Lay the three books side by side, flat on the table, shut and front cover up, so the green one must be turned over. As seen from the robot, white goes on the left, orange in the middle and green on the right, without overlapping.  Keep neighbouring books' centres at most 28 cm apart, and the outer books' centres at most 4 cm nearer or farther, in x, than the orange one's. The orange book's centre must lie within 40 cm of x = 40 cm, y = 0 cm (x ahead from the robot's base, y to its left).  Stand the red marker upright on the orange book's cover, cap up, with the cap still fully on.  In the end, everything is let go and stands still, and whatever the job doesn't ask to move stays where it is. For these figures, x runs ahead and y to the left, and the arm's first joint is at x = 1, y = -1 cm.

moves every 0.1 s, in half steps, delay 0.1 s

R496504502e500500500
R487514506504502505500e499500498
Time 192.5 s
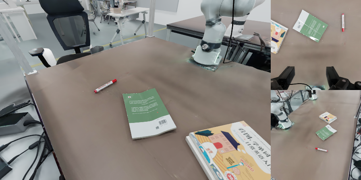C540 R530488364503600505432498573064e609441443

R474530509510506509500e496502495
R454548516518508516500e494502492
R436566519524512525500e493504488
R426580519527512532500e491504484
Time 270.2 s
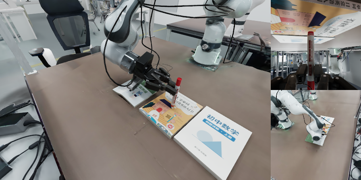C540 R541579343581525446556499583014e557482430

R495532498
R492536497
R492540497
R491542495
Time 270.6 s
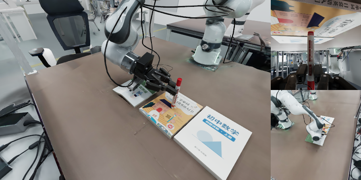C540 R541580343581525446556498583014e557482430

R491544495
R489544496
R489540496
R489534494
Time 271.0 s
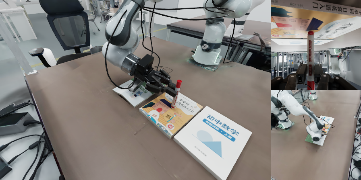C540 R541582344581525446556497583014e557483430

R500500500500500500490
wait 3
R500500500500500500540
R500500500500500500540
R500500500500500500540
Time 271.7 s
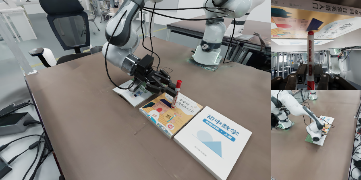C540 R541582344581525446556497583018e557483429

R500500500500500500540
R500500500500500500533
R500500500500500500524
R500500500500500500514
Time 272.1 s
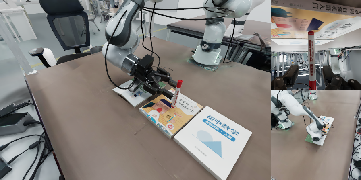C540 R541582343581525446556497583055e557483430

R500500500500500500505
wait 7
R487496510
R475492517
R453486532
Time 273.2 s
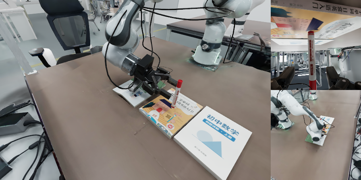C540 R541582344580524446556497582065e557483430

R433482542
R421476550
R417474554
R434486544503494503500
